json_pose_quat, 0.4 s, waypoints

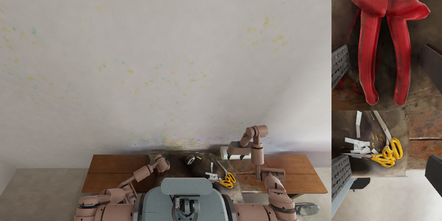R 416 -418 278, -2 -1 -100, -1 -100 1, 82. L 448 124 19, 17 -4 -98, -19 -98 0, 78. Camera -114 49 1408, 66 2 -75, 0 -100 -3
{"right": {"position": [0.416, -0.418, 0.278], "rotation": [0.004, 1.000, -0.007, -0.010], "gripper": 0.082}, "left": {"position": [0.448, 0.124, 0.019], "rotation": [0.010, 0.991, -0.097, 0.088], "gripper": 0.078}}

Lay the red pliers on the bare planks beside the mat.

{"right": {"position": [0.418, -0.417, 0.278], "rotation": [0.003, 1.000, -0.007, -0.009]}, "left": {"position": [0.445, 0.126, 0.016], "rotation": [0.009, 0.992, -0.097, 0.086], "gripper": 0.058}}
